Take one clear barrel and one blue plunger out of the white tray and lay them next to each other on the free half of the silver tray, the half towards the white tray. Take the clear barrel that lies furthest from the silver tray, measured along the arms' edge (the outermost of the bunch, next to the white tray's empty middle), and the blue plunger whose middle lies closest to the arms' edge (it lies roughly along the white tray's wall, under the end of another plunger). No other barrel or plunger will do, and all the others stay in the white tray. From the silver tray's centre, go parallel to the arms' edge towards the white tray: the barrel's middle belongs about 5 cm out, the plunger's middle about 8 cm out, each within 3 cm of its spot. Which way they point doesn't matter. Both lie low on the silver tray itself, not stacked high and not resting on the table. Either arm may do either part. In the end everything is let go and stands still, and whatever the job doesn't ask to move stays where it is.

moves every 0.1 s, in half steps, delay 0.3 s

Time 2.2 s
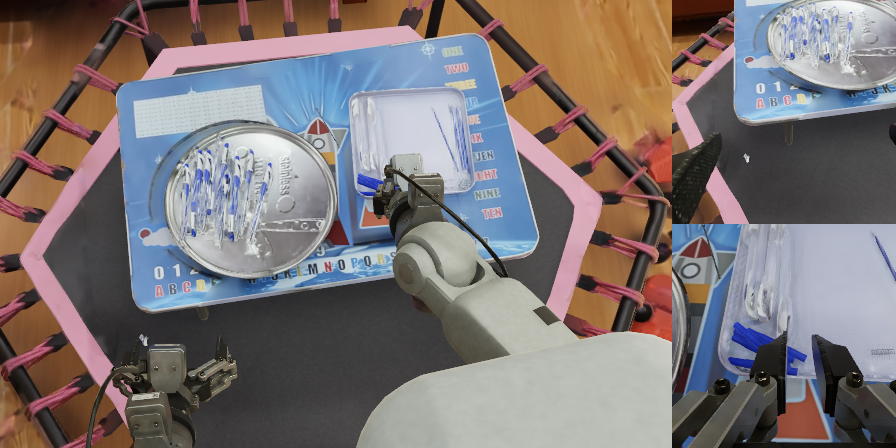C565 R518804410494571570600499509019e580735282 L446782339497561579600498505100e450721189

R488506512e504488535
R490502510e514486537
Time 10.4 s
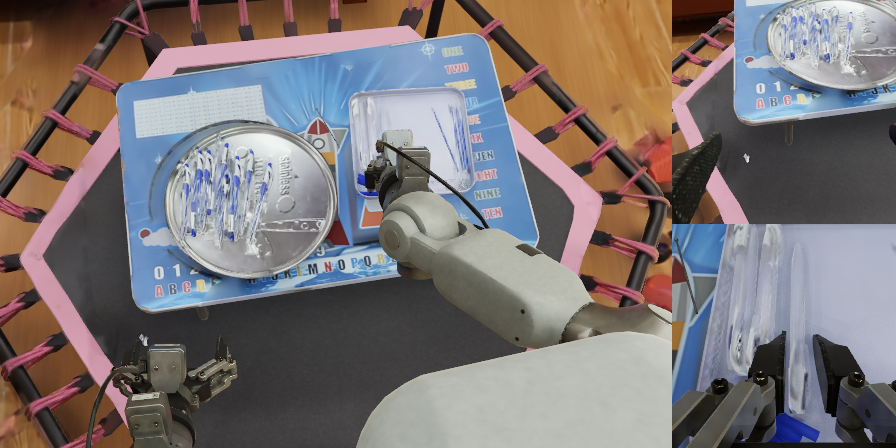C565 R517812423496572570600499506020e582724307 L446782339497561579600498505100e450721189

R500508500
R498510498
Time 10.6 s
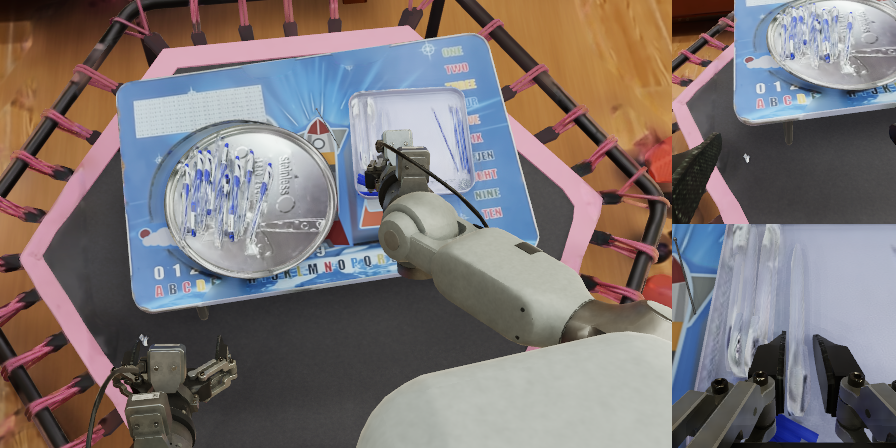C565 R517812423497572570600498506020e582724308 L446782339497561579600498505100e450721189

R500500500
R500500500
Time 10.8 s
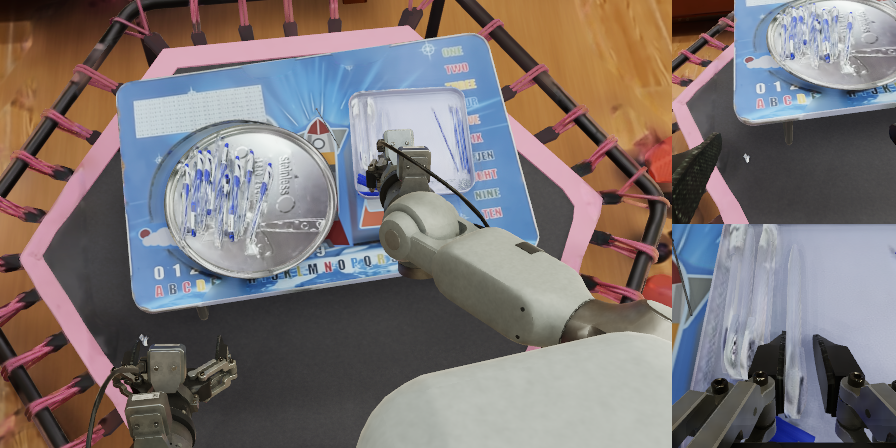C565 R517812423497571570600498506020e582724308 L446782339497561579600498505100e450721189

hold
hold
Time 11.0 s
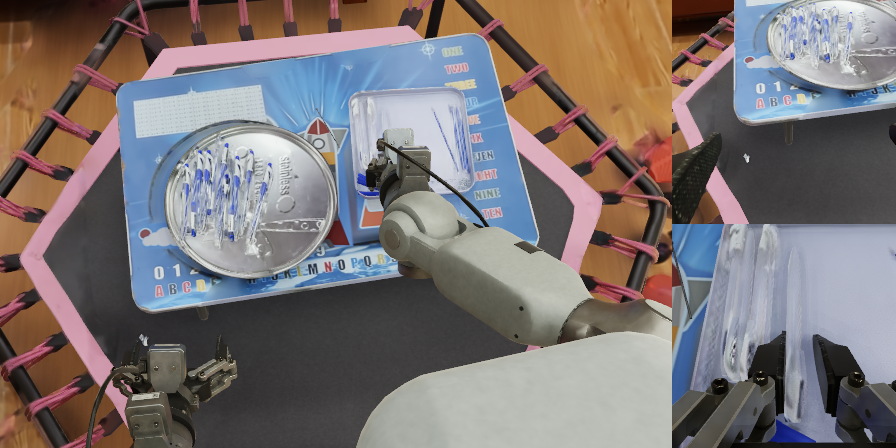C565 R517812424497571570600499506020e581723308 L446782339497561579600498505100e450721189

R500502500502500500479
R500502500502500500479
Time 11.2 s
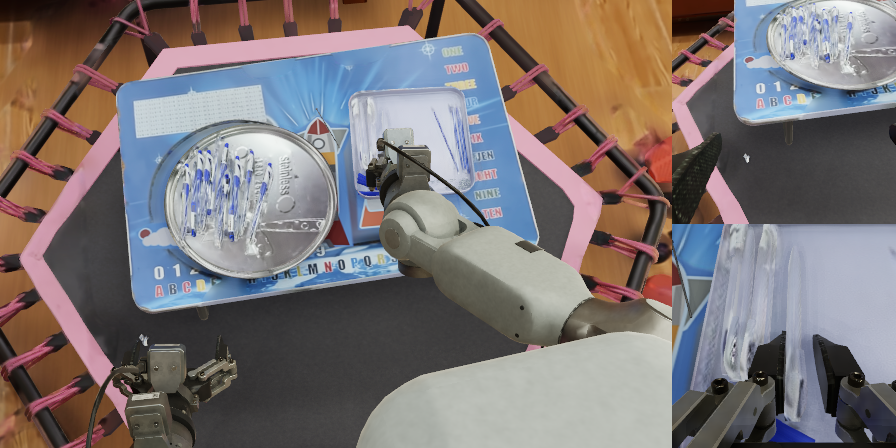C565 R517812424497571570600498506020e582723308 L446782339497561579600498505100e450721189

R498502498500500500488
R499504496500500500494
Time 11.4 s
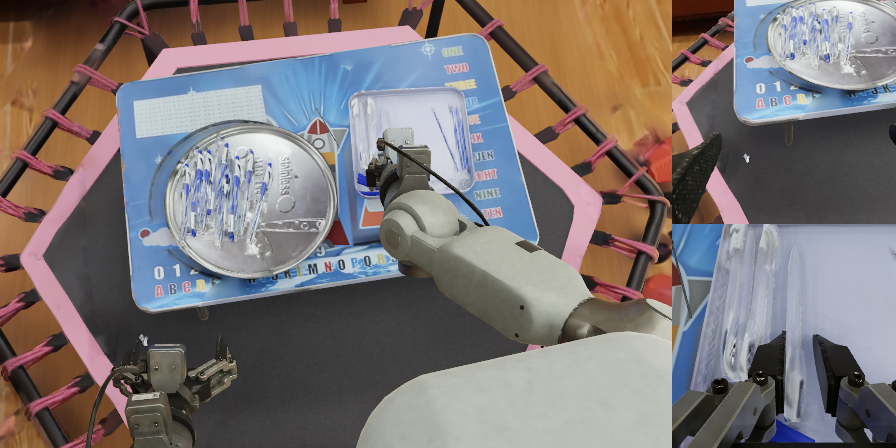C565 R517812424497571570600498506016e582723308 L446782339497561579600498505100e450721189

R499504496500500500494
R498502498500500500494
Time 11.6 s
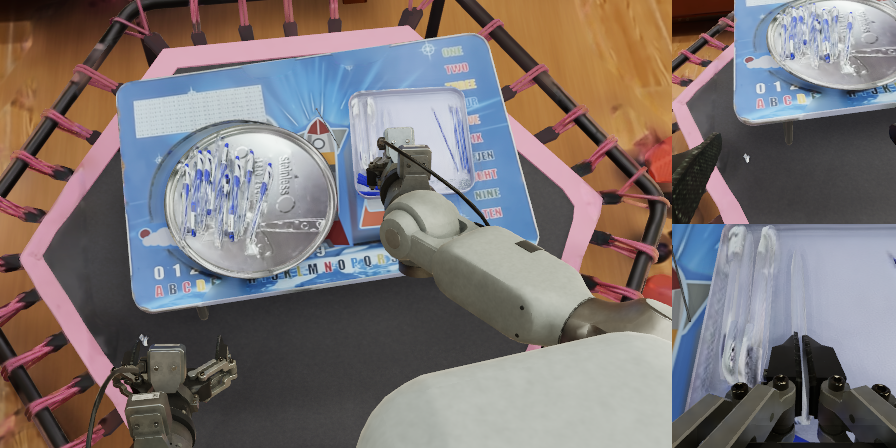C565 R518812424497571571600498506006e582723308 L446782339497561579600498505100e450721189

hold
hold
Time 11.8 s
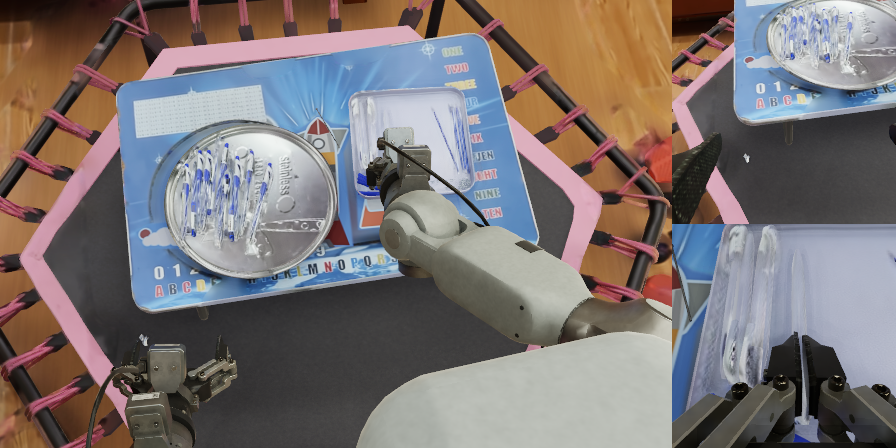C565 R517812424497571571600499506006e581723308 L446782339497561579600498505100e450721189

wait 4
R500490498498500500494
R500478498496498499494
R502456502
R502436511
R496452510
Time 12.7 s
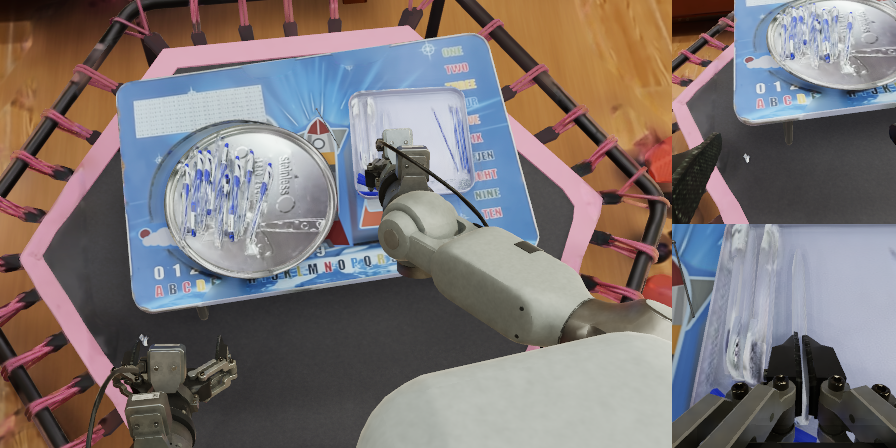C565 R517811423497572569600498507006e582723308 L446782339497561579600498505100e450721189

R495476507
R501490506
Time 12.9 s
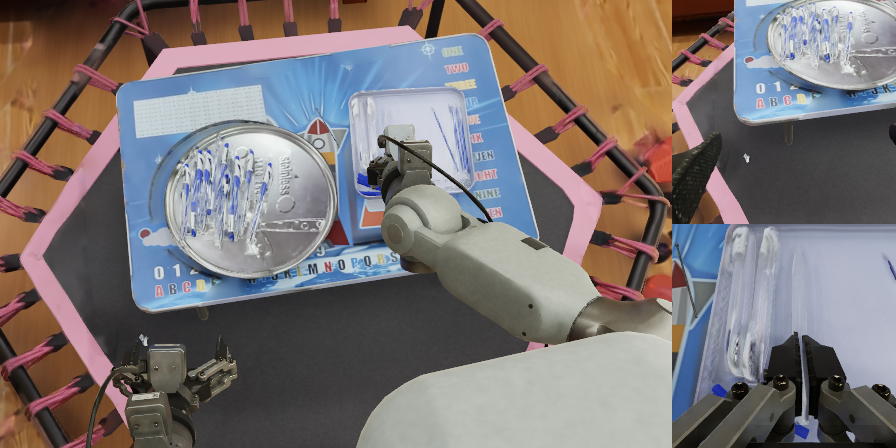C565 R518808423497573569600498507006e584723308 L446782339497561579600498505100e450721189

R503492507
R503492507
